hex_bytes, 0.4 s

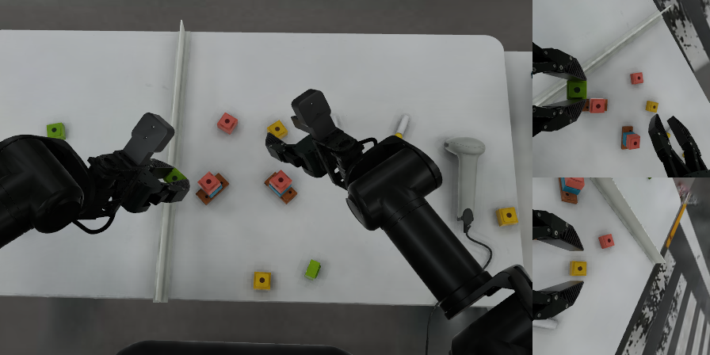R 34 1084 450, -43 71 56, 80 1 60, 52. L -170 1059 343, 33 87 36, 74 -1 -67, 31. Camera 1155, 0 95 31, 100 0 0

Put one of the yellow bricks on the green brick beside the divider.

80A82E80A7DB80780F78E84D8758257BD82A889CFA
